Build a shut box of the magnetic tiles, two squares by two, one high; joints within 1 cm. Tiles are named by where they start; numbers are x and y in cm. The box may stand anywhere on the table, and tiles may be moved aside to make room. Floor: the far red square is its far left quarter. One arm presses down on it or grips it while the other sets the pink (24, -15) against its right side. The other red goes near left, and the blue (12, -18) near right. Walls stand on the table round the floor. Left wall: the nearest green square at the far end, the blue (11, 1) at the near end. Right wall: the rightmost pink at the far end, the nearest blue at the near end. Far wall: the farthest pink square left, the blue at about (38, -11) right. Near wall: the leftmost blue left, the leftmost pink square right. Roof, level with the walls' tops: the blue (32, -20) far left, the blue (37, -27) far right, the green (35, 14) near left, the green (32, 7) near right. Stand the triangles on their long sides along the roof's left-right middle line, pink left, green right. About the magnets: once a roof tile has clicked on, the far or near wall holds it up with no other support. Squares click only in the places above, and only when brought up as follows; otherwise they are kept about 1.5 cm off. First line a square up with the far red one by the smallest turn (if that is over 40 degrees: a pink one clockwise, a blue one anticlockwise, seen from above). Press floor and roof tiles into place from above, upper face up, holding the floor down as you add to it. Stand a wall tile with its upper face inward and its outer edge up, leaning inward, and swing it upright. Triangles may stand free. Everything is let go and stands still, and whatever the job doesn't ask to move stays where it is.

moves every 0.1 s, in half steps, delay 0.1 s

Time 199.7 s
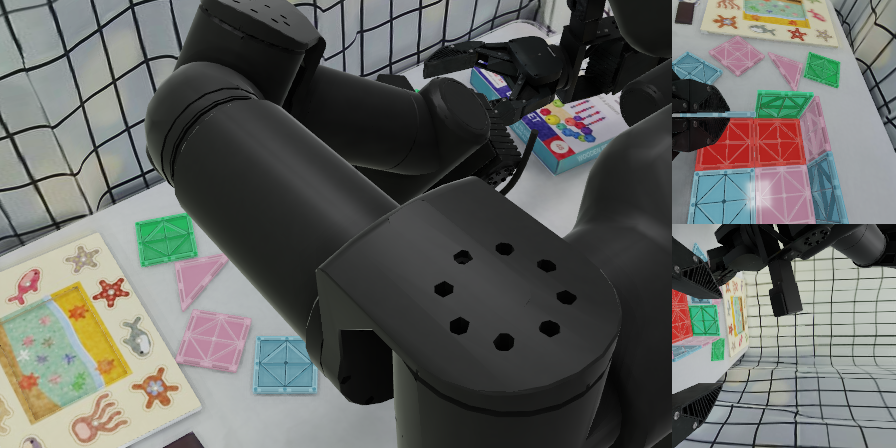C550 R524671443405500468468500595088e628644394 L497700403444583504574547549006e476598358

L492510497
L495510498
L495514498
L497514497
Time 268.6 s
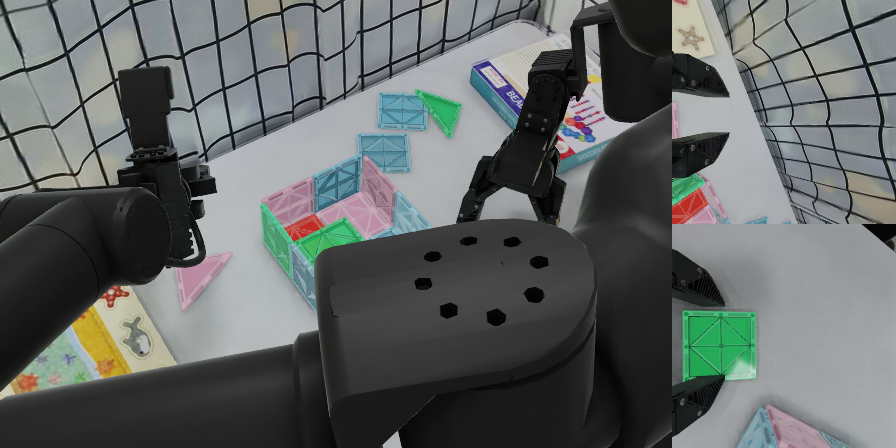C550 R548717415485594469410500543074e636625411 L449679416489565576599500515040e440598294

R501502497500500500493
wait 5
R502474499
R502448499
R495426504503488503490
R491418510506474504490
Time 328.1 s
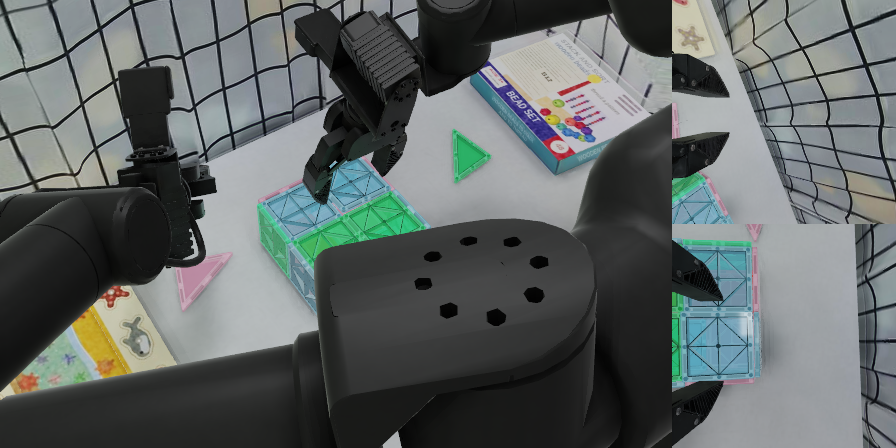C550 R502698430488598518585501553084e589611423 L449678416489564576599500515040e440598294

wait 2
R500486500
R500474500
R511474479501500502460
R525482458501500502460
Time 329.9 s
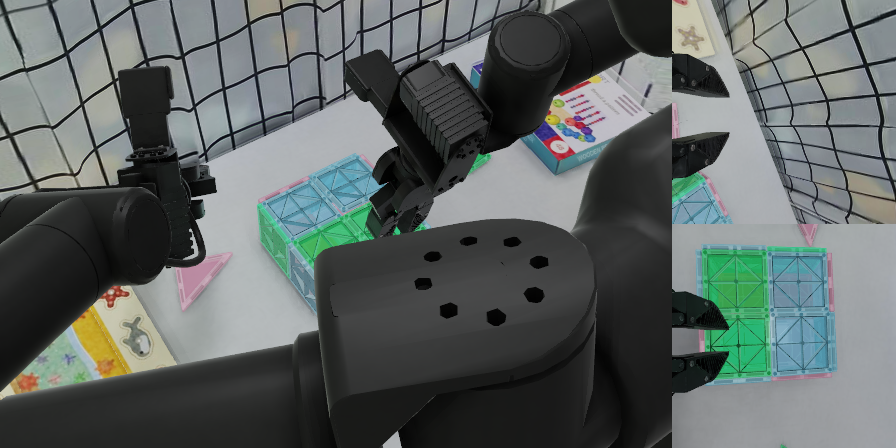C550 R515697409486597520585502552025e600613424 L449678416489564576599500515040e440598294

R517512478
R517508478
R516506481
R506488498e491474510
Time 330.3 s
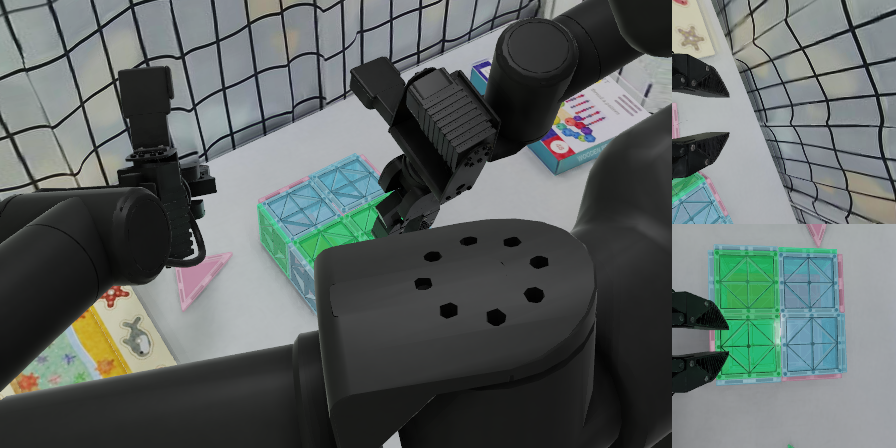C550 R517697406486597519585501553025e600612425 L449678416489564576599500515040e440598294

R494468517e487458516
R470468550
R457484561
R457494566
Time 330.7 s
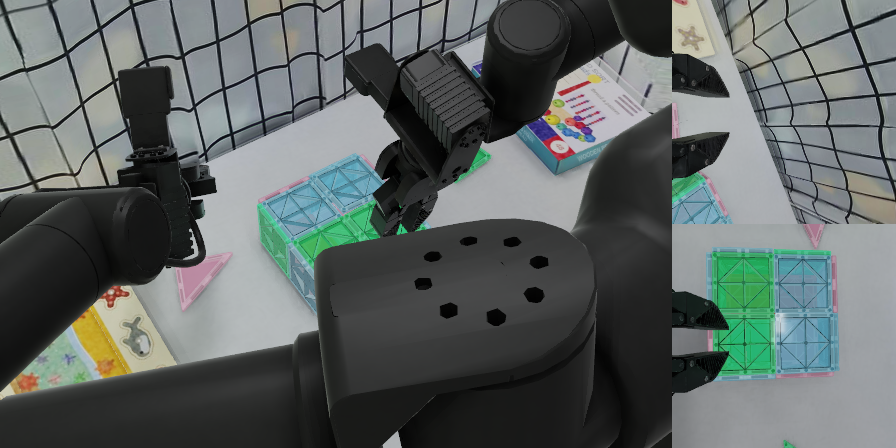C550 R515694410488598518584501554025e598607427 L449678416489564576599500515040e440598294

R460494558
R467494549
R472494539
R475496531
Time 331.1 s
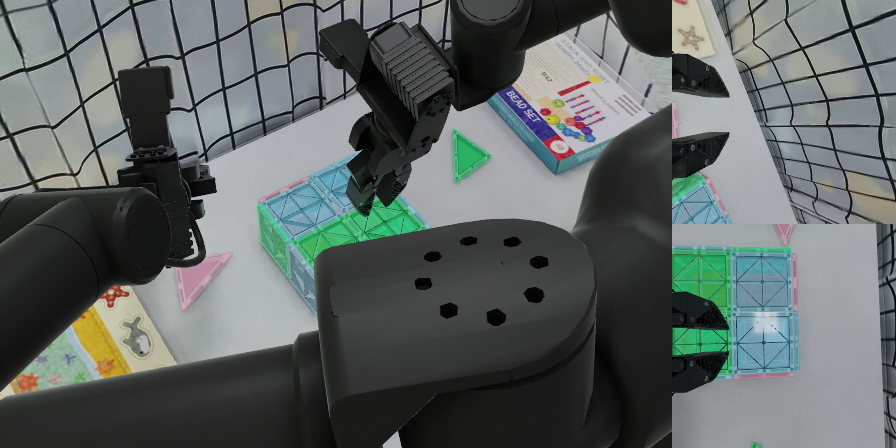C550 R508694420488598518585501553025e594604427 L449678416489564576599500515040e440598294

R483496522
R486494518
R487494516
R485494517
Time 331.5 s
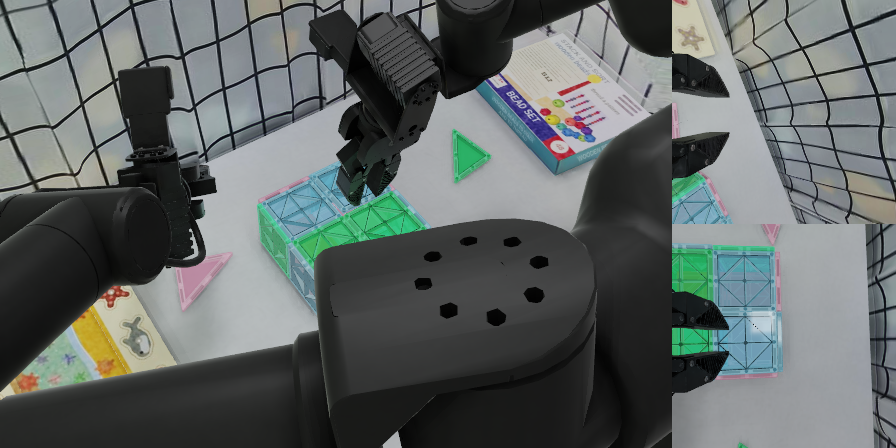C550 R506694424488598518585500553025e592604426 L449678416489564576599500515040e440598294

R486494514
R486494514
R486494514
R489494511
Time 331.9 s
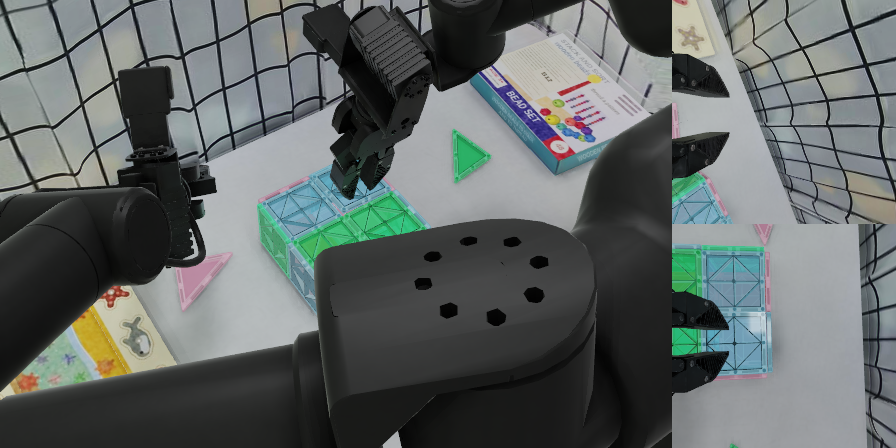C550 R504694427488598518585500553025e590603426 L449678416489564576599500515040e440598294

R494494507
R494494502
R494496502
R494496502
R496494501
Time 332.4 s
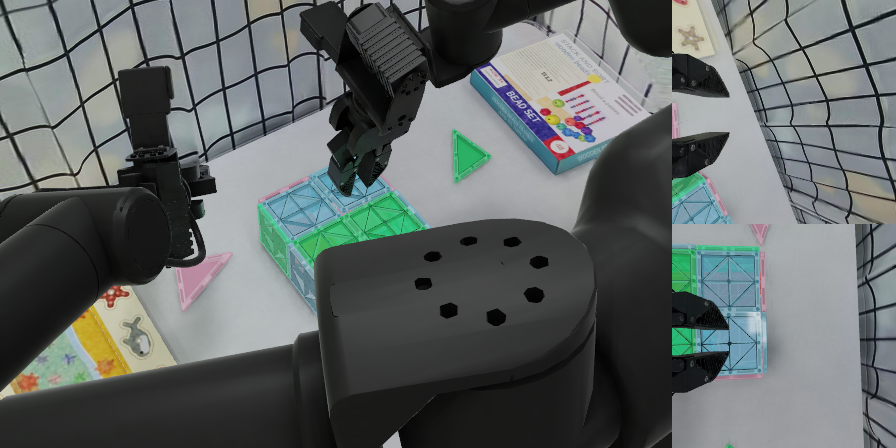C550 R503694428488598518585501553025e589603426 L449678416489564576599500515040e440598294

R496496501
hold
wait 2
R497502503
R495504508
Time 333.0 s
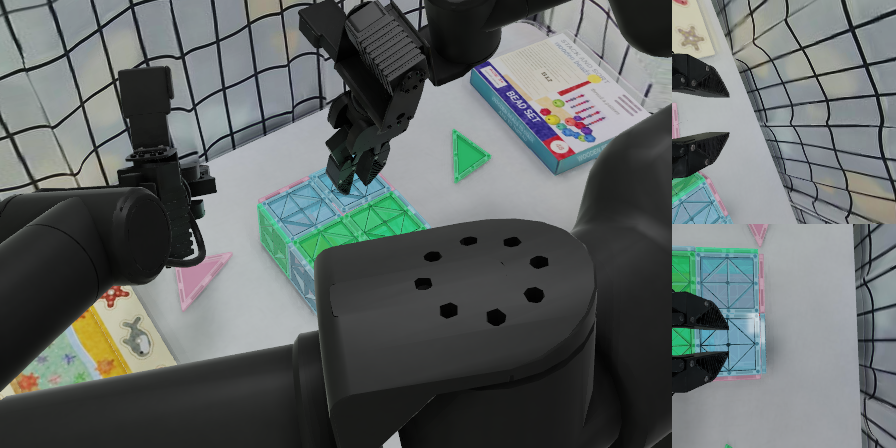C550 R503694428487597519585501553025e589603426 L449678416489564576599500515040e440598294

R494506511
R494506511
R497506508
R500506504
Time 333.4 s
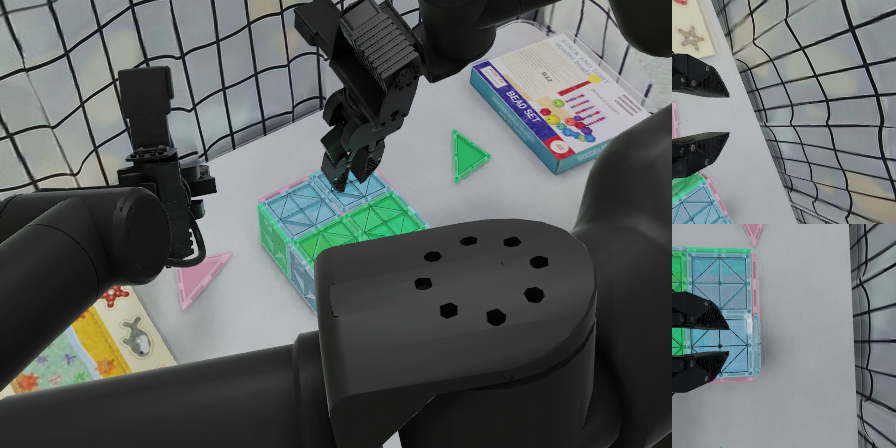C550 R501695430487597518585501553025e588603426 L449678416489564576599500515040e440598294

R501506504
R499508503
R500508504
R501508502
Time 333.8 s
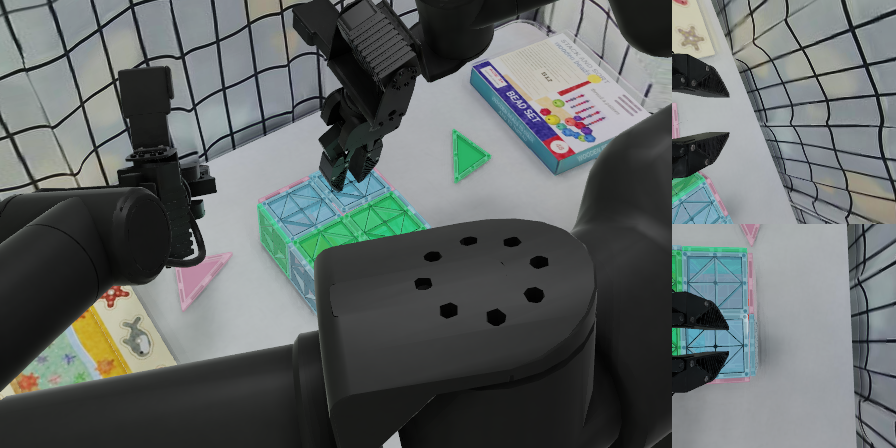C550 R501695431487597518585501553025e587603426 L449678416489564576599500515040e440598294

R501510504
R501510502
R503510501
R503512501
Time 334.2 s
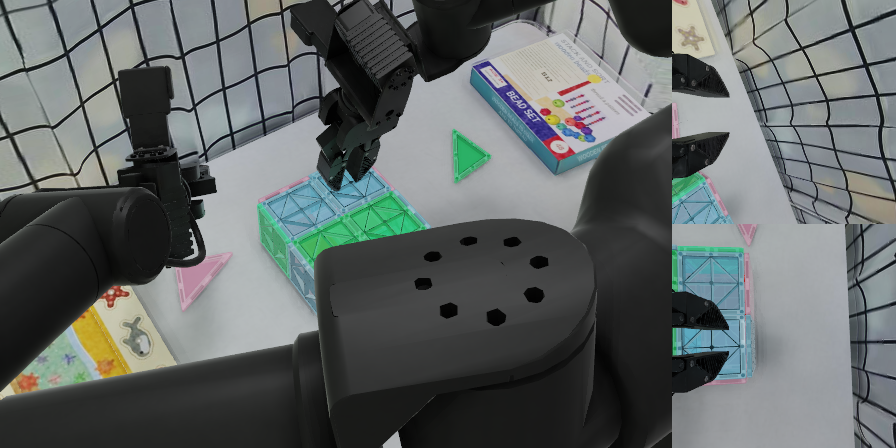C550 R500696431487597519585501553025e586603425 L449678416489564576599500515040e440598294

R503512501
R504514500
R504514500
R505516502
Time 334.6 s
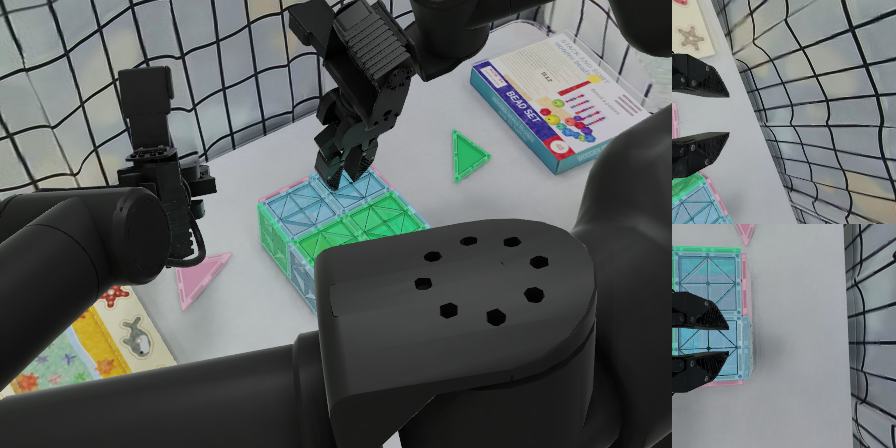C550 R499696432487597519585501553025e586603425 L449678416489564576599500515040e440598294

R506514500
R500500500
R500500500500500500500
hold
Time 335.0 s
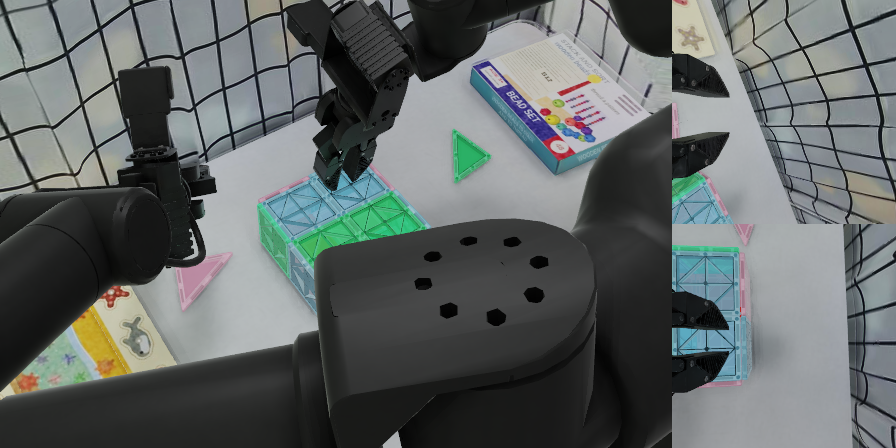C550 R499696432487597519585501553025e585603425 L449678416489564576599500515040e440598294

hold
hold
hold
R502484499500494504500 L501516497492512501526
R502464499499486509500 L502530493482524505526
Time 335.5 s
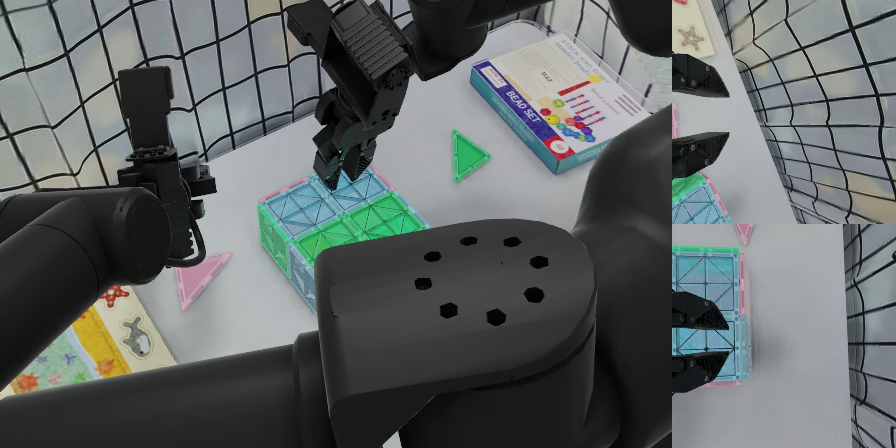C550 R499696432486597518584502554025e586602425 L450679416490565575599500513042e440598294

R501454508497476514500 L497534493479528506520
R500454511496470519500 L497534493481528505508
R506456517497470520505 L497536493479526506500
R509456513497468520505 L498538490479526506500
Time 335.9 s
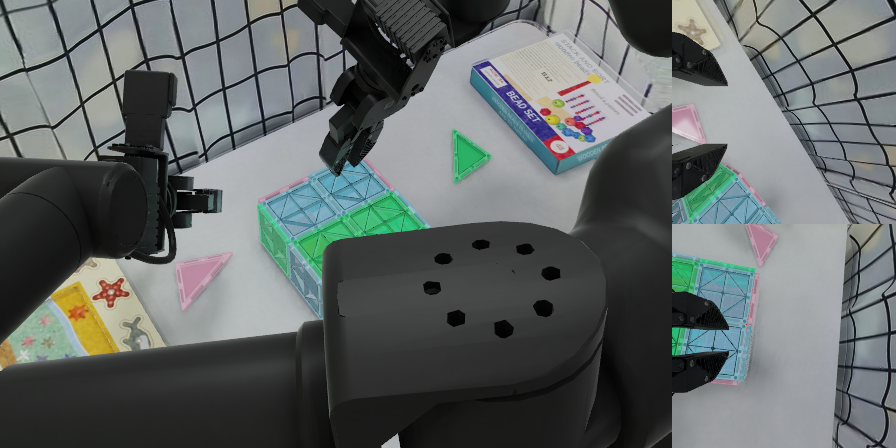C550 R499689432473595512572512568025e594598428 L451687414502576566600503493064e440596299

R510458515497468520500 L500536494479528506500
R510458515497470520500e550486507 L496540491479526506500
R511458517497470520500e546490504 L497538493479526506500
R510460515497470520500 L498538490478528504500
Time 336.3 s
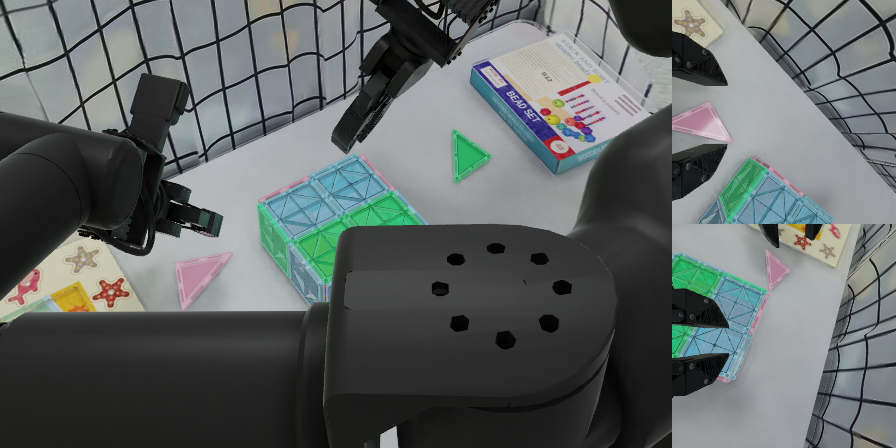C550 R501680435457590501551524583029e604594430 L451695412511585552596504472064e441594308

R512464515496468519500 L497536493478528504500
R510458515496468519500 L495538491479526506500e518510551
R512458519497470520500 L496540495481522507500e518516547
R512460519497470520500 L501540497484518504500
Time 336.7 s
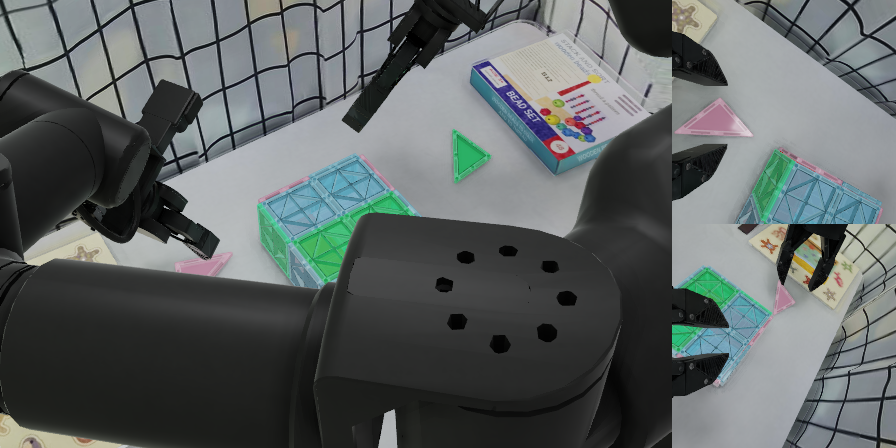C550 R503673436446583486526532591029e611591431 L451702410517592535589501454064e443595318

R509476512498484511500 L502524499492510501500
R504478511499486509500 L497510497
R505478509498480511500 L499504498
R508476516498482511500 L499502498
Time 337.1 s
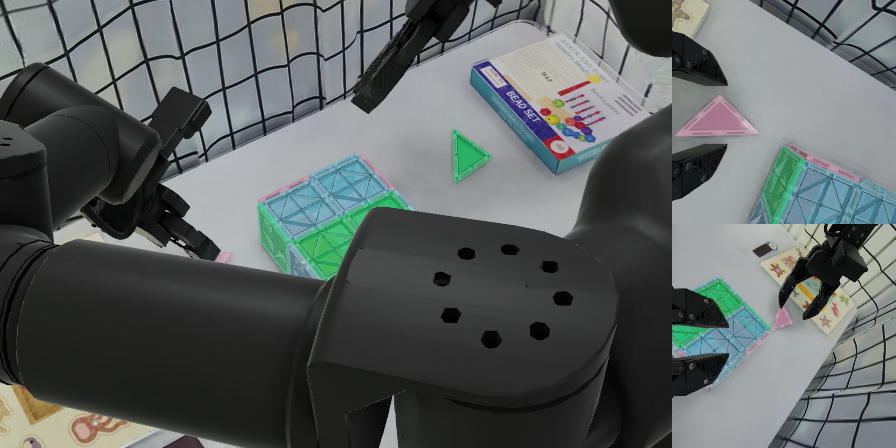C550 R504668438441577475507536593029e615589430 L451706410518594530586500448064e445596323

R506488510500492506500
R504490509500494506500
R504490505498490507500
R505490509498490507500
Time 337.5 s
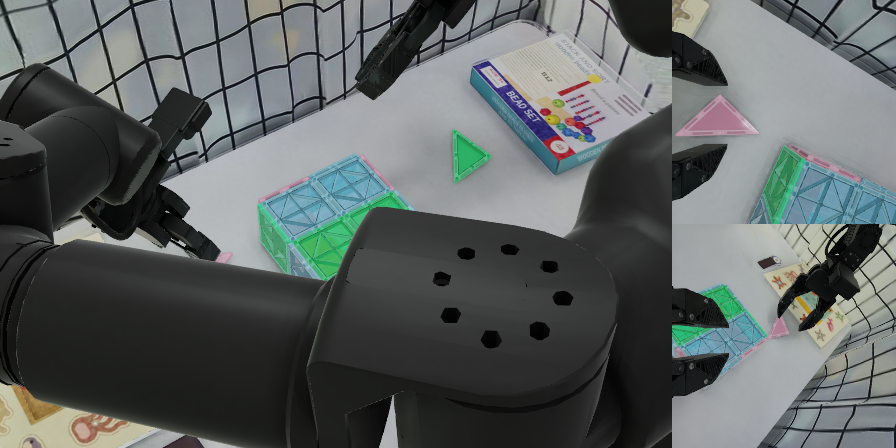C550 R505664439439573469497537593029e617588430 L451706410518594530586500448064e445596323

R505488509500490506500
R505488509500490506500
R505490509500492504500
R503496507
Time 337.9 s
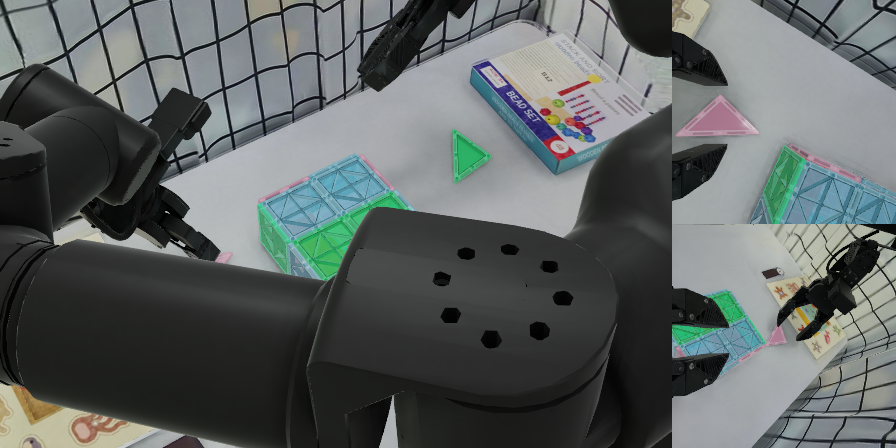C550 R506662440438569463488537592029e618588430 L451706410518594530586500448064e445596323

R500498504e502508499
R501500502e502510499
hold
hold
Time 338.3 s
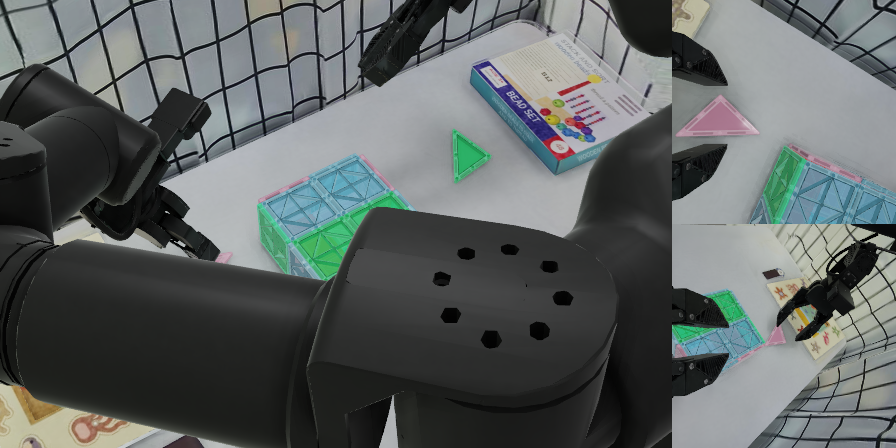C550 R506661441438569463487537592029e618589430 L451706409518594530586500448064e445596323

hold
hold
L500516500
L500530500
L504534499
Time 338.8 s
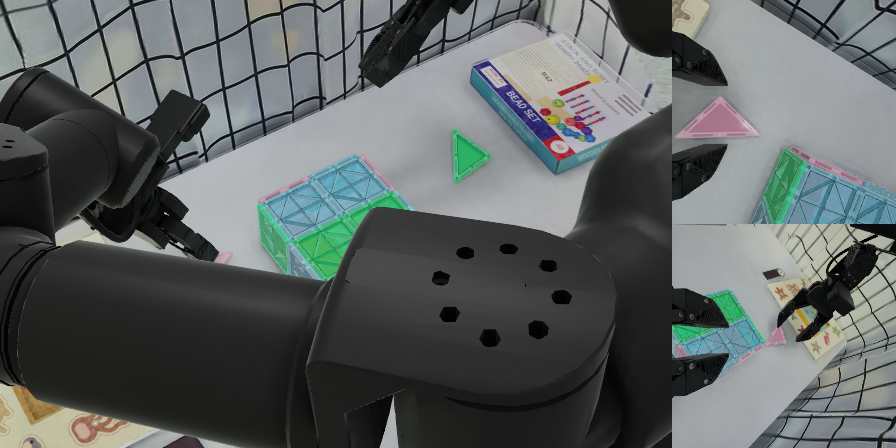C550 R506661440438569463487537592029e618589430 L451707410518594530586500448064e446597323

L502526499
L500514500
L502512499
L503512501
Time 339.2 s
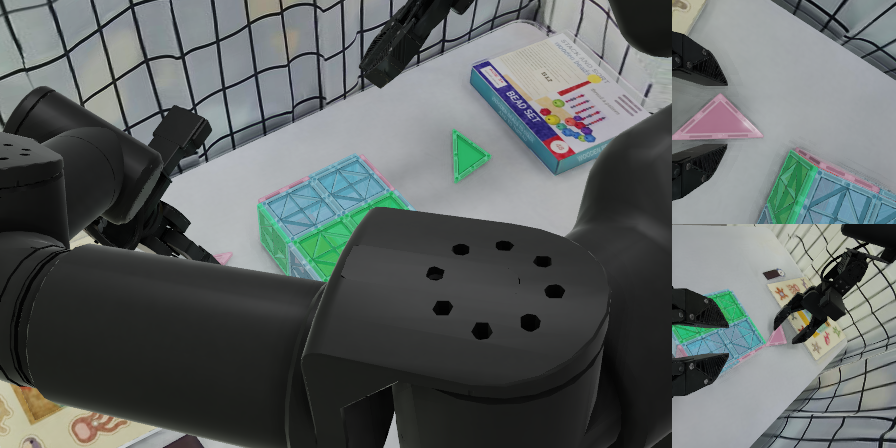C550 R507662440438569463487537592029e618589430 L451712409518594530586500448064e447600324

L503516501
L503516501
L503516501
L503510501
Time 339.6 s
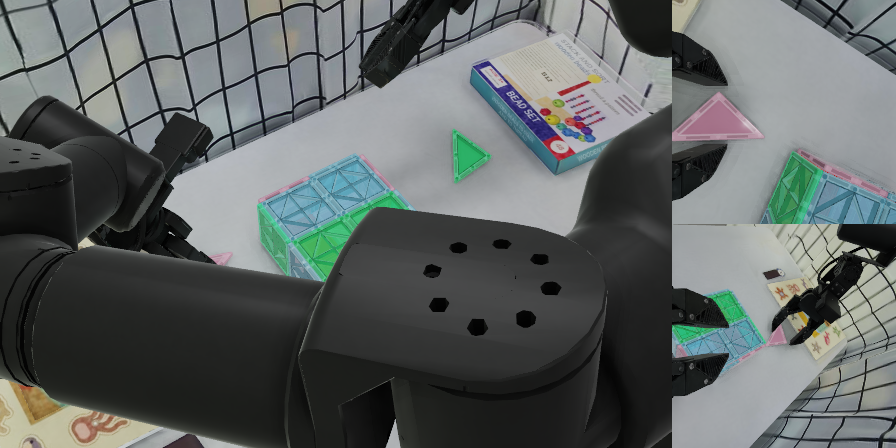C550 R507662440438569463487537592029e618589430 L451715409518594530586500448064e448602325

L503504501
hold
L501500502500502500479
L503500501500502500479
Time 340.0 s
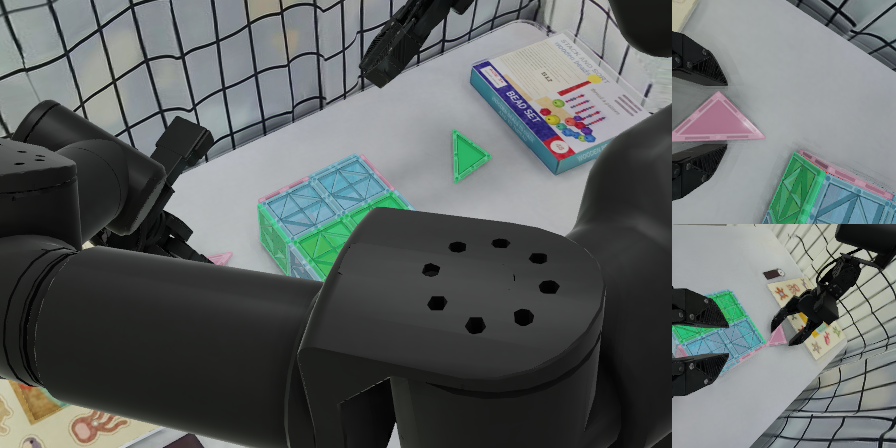C550 R507662440438569463487537592029e618589430 L451716409518594529586500448063e448602325

L501500502500500500483
L501500502500500500491
L503500501500500500491
L500500500500500500491
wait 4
L500474500
L500448500
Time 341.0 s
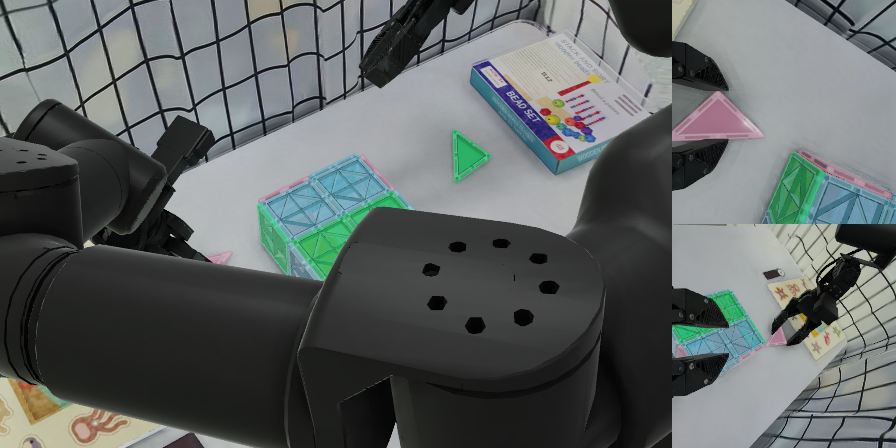C550 R507662440438569463487537592029e618589430 L451716409518594529585499448054e447602325

L503428507516506509490
L508422514530512516490
L525428514532516516490
L535432519532516516490
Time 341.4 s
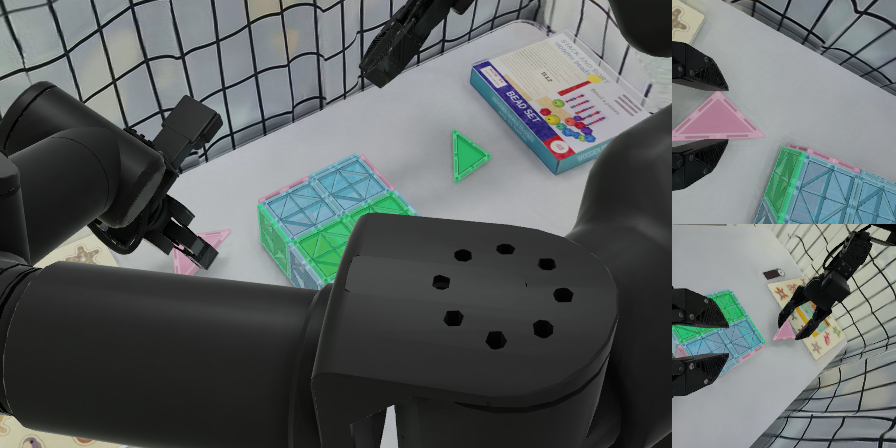C550 R507662440438569463487537592029e618589430 L451705410514592538583510445054e443596318

L544440520530514516490
L548444520530514516490e491504459
L554448522532516516490e495510465
L554454524531514514490
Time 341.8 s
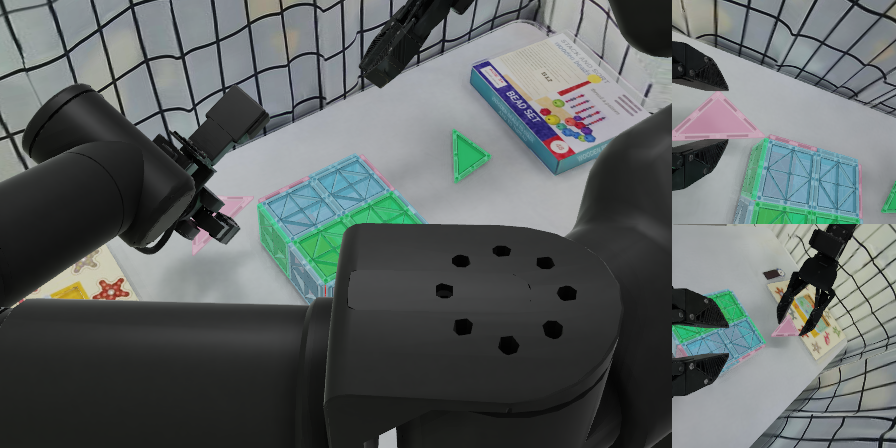C550 R507662440438569463487537592029e618589430 L459692415507582556574533442054e440593309

L557456525529514514490
L558458523530514516490
L558458523532514516490
L557460521529514514490
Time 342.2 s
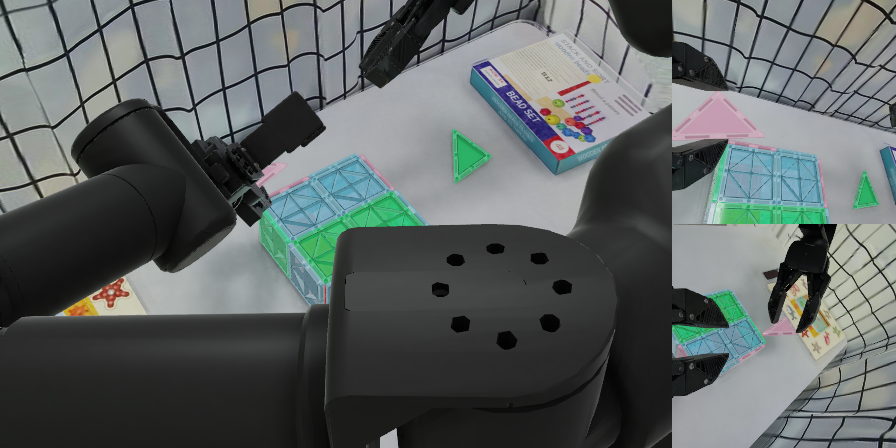C550 R507662440438569463487537592029e618589430 L469682420504568573563555445054e440595306

L557460521529514514490
L555460522529514514490e505524502
L538478511516510509490e504520499
R486494492497494499500 L530482510514508508490
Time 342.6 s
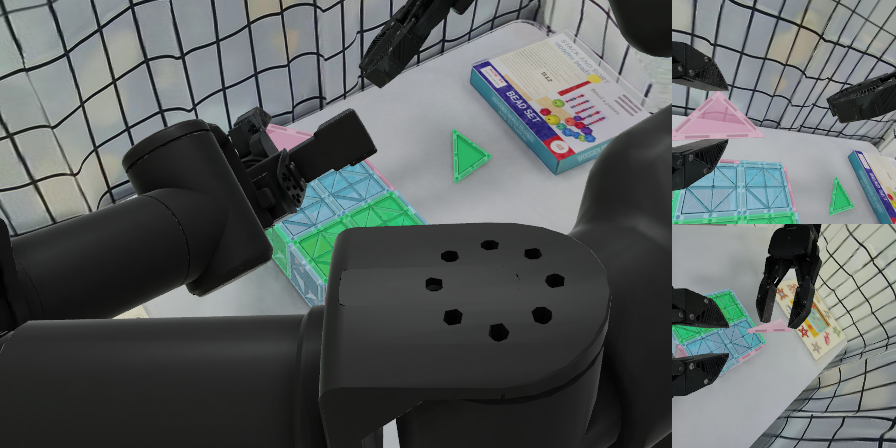C550 R507662440438569463487537592029e617589430 L480673425505550586550573454054e441598306

R476488488496492500500 L527474515517508511490
R472484489496492500500 L533478513516508507490
R480488493496494500500 L527484509513506506490
R481490495498494501500 L520486507510504505490
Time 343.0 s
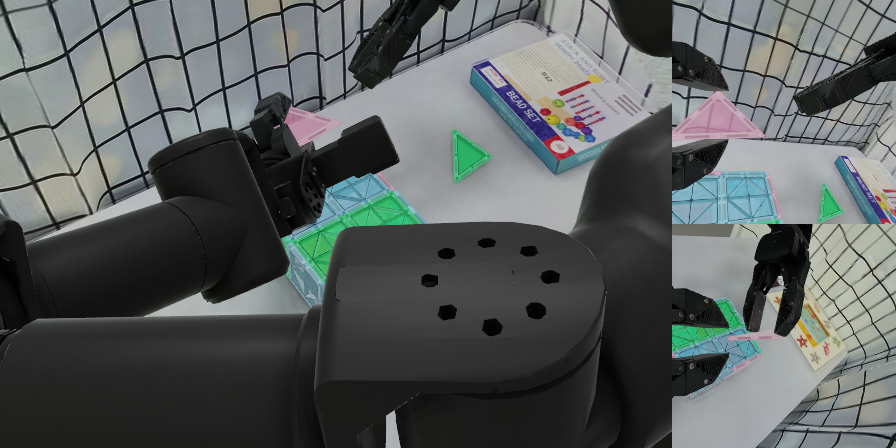C550 R503660438440568457482541590029e613589431 L485668428507541591543581460054e441600308

R483494496498494501500 L517490504508504503490
R486492497 L515492505506504504490
R487494499499496498500 L514492503506504504490
R488492496 L512490504506502504490
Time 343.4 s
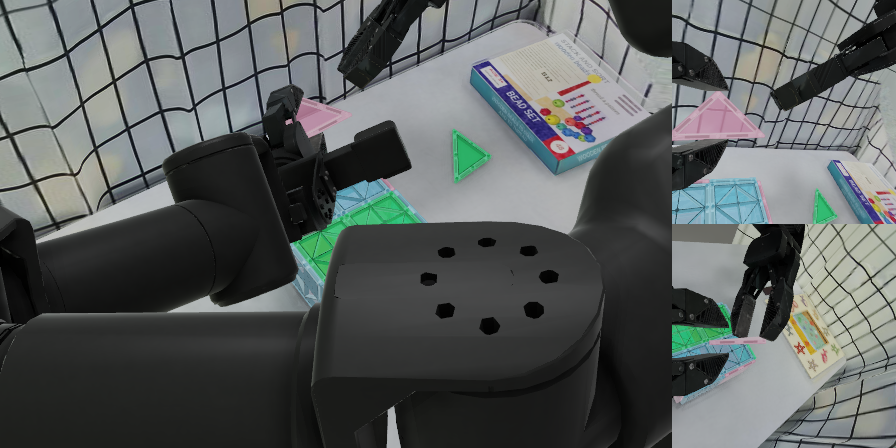C550 R500659436442567454479542588029e609588431 L488666429508537593540584463054e442600309

R486492497498496501500 L510492505506502504490
R489494498 L512492504505504502490
R492496501 L507498502
hold
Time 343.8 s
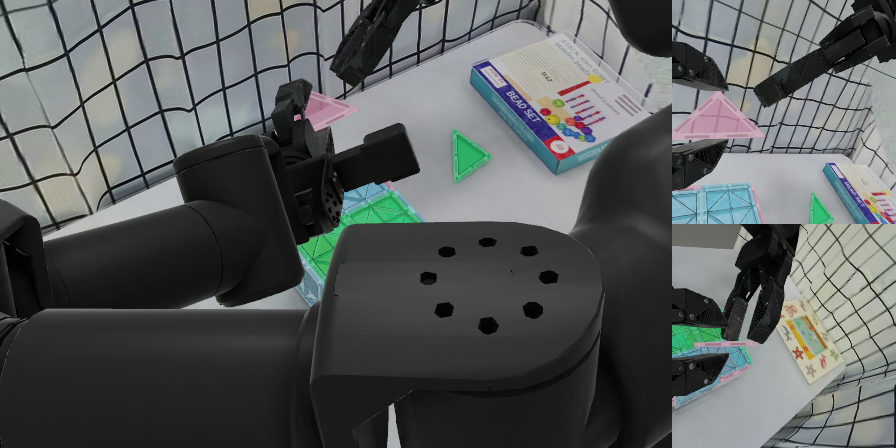C550 R498657435443566452477544587029e606588431 L490665430509533594537586466054e442601310

hold
hold
hold
hold
hold
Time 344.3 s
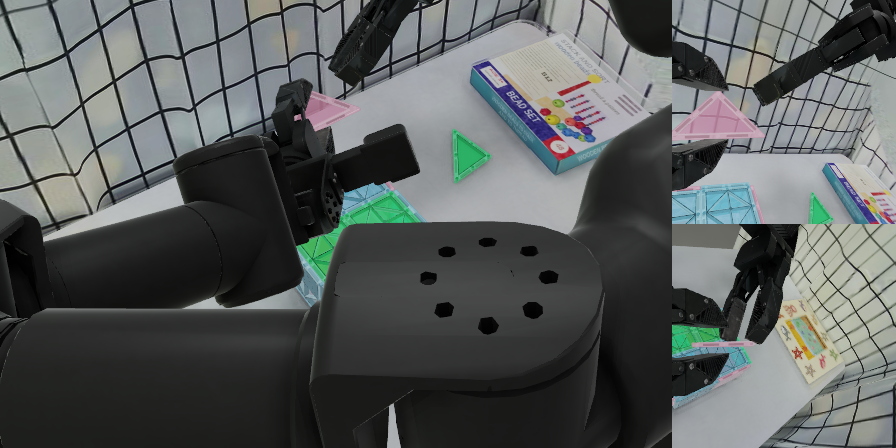C550 R498657435443566452477543587029e606588431 L490665430509533594537586466054e442601310

hold
R488516490
R477532479
R473542468
R473542468
R484526480497500499471
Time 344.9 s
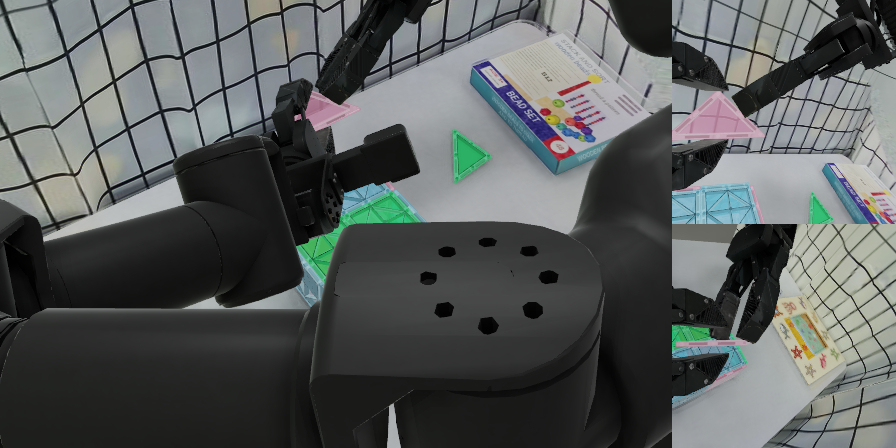C550 R493662432443567452477543587029e603590431 L490665430509533594537586466054e442601310

R495510491497500499471
R500502500498500501480
R500502500500500500495
R501504502500500500495
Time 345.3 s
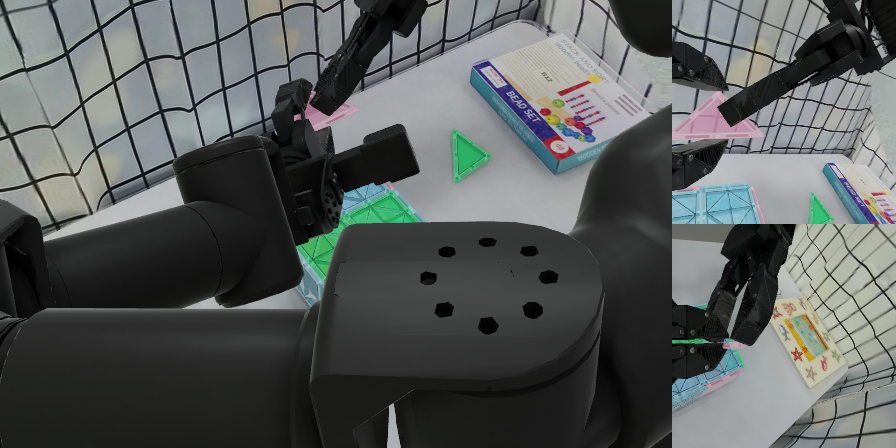C550 R492664430443566451477544587006e601592430 L490665430509533594537586466054e442601310

R501502502500500500495
R502502499 L500498500500500500514
R502502499 L500498500500500500512
R500502500 L500500500500500500510
hold
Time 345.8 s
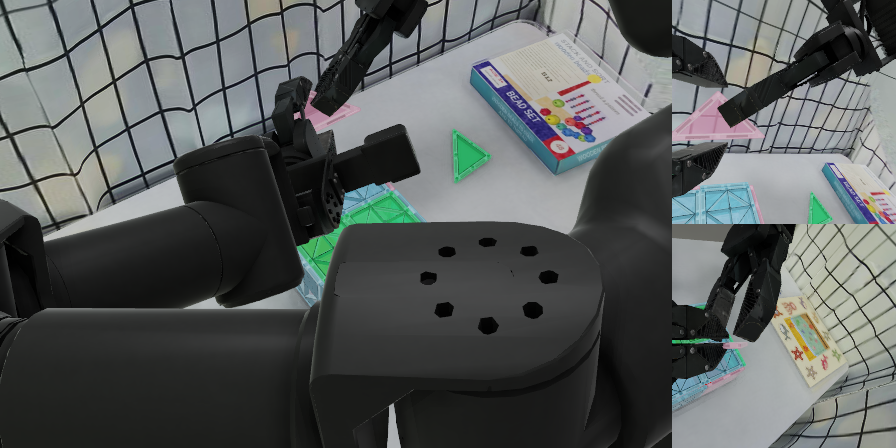C550 R492665430443567452477544587006e601592430 L490665430509533594537586466062e442601310

hold
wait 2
L501492480499498498500
L501482459500496496500
L495484453496488484500
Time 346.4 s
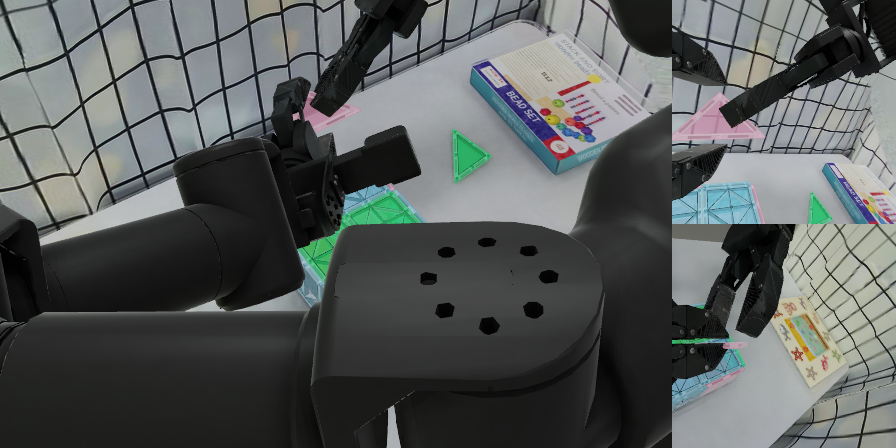C550 R492665430443566451477544587006e601592430 L490664429509533594538586466064e442601309

L486492454493482475500
L476496466492480473500
L467504474492478473500
L460508485493478471500
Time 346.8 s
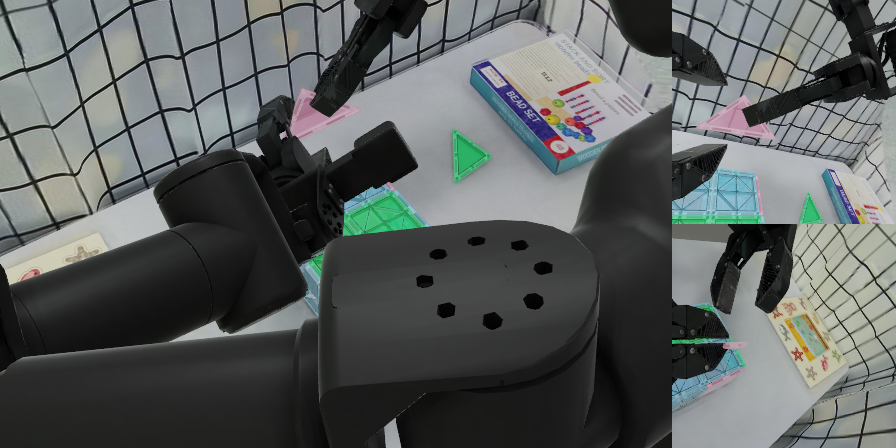C550 R492665430443566451477544587006e601592430 L486663420502537593556577468064e440600300

L457512489493478471500
L450516493492478473500
L454516496492478473500e503514475
L454516498494478472500e505514479
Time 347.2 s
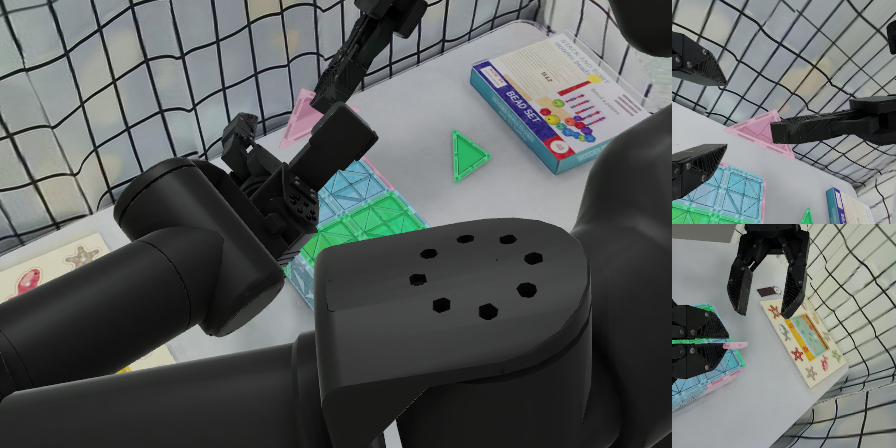C550 R492665430443566451477544587006e601592430 L478666417496542591575561474064e440601295

L456518498493478471500
L452520499491478471500
L452518499492478473500
L452518499492478473500
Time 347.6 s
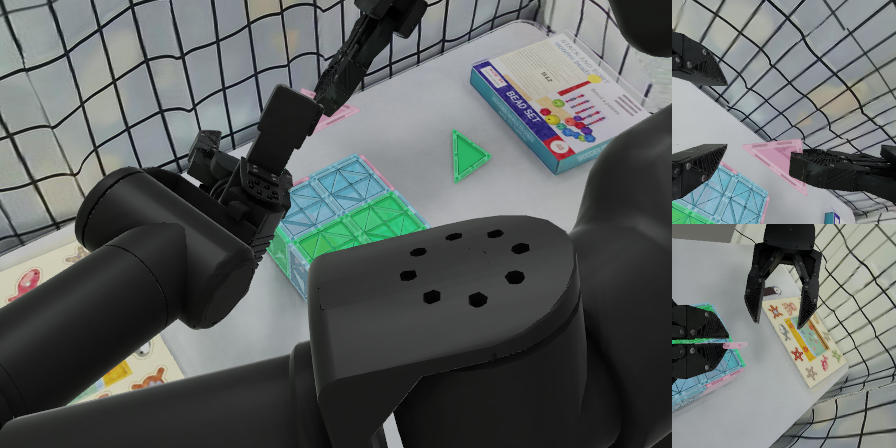C550 R492665430443566451477544587006e601592430 L469670417492549587589543484064e441603292

L454518498492478473500
R498510479506494510495 L453516501494478472500
R497522458515488522495 L453518501494478472500
R502534437516484526495 L452518499492478473500
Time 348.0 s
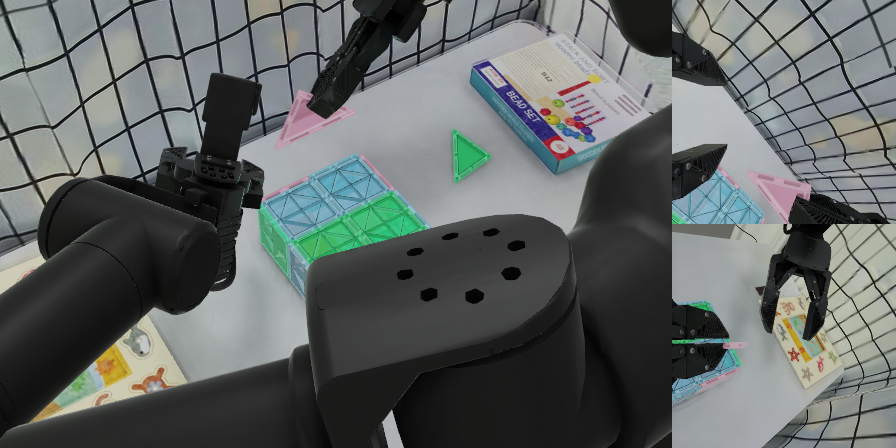C550 R491665428441565453472539588006e603594430 L460674417489556582597523497064e441603291

R502538433516482526495 L452518499492478473500
R502544433518482525495 L455516500494478472500
R504546438516484526495 L460516501493480475500
R506532459508490516495e519538488 L475508501497488486500
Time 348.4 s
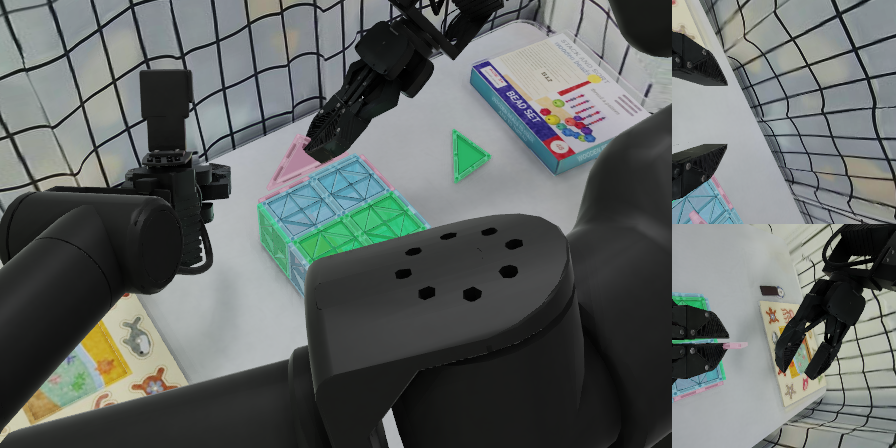C550 R489672417434559454456518588006e611601429 L451678416489563577599504511064e441603291

R506534472507492512495 L490500502e503510497
R498530479510490515495 Le503510497
R503538480509490513495
R502532484507494508495
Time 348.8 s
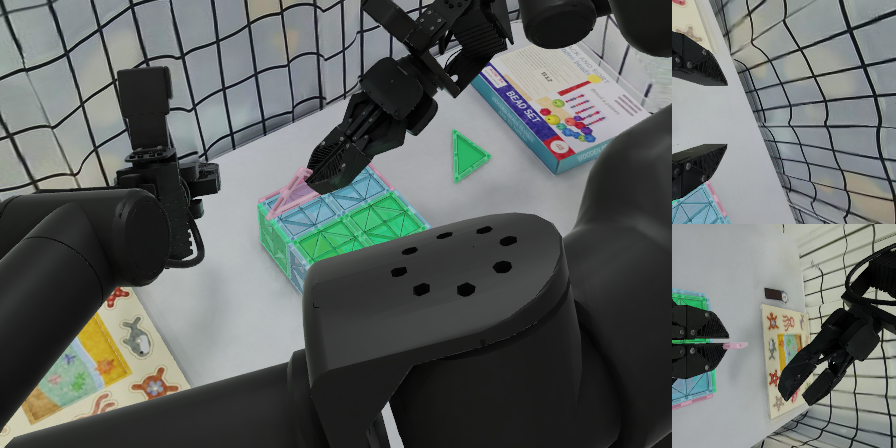C550 R489678411430555453448506585006e613607427 L449678416488564576599500515064e441604291

R503526490504498505495
R500520496
R502522499501498502495
R502518499
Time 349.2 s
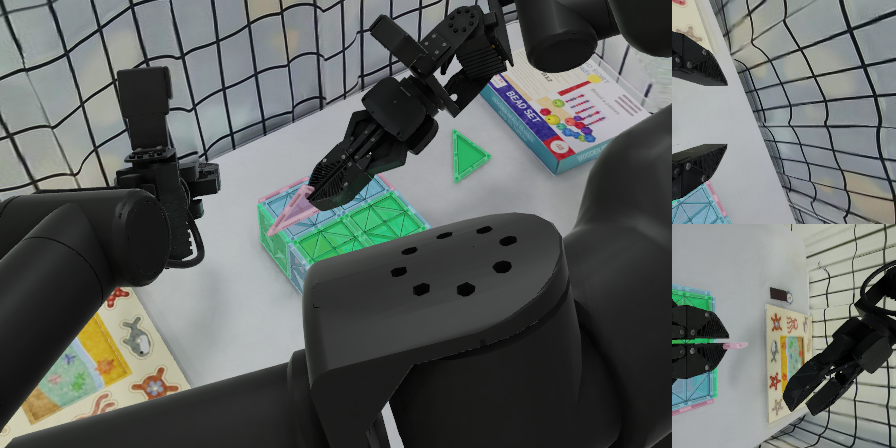C550 R489682410429553453446502584006e613610426 L449678416489564576599500515064e441604291

R504520499
R502518499
R501518497501500502495
R502510499
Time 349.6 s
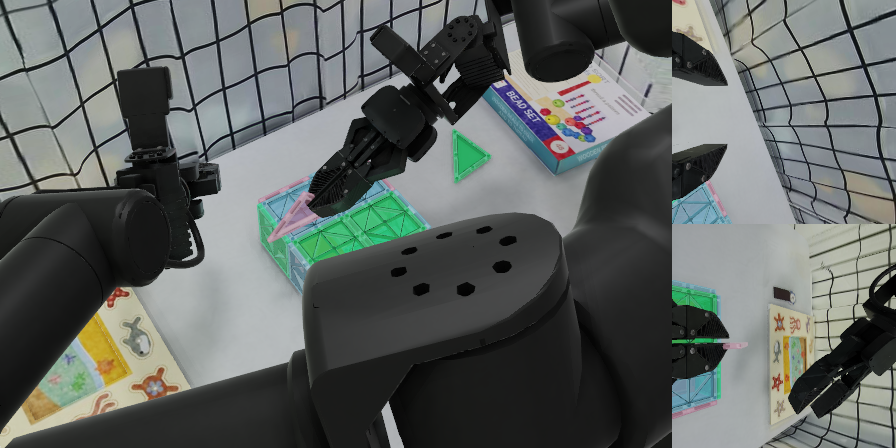C550 R490685410429553453445501584006e612612425 L449678416489564576599500515064e441604291

R504508499
hold
hold
R500508500
R500514500
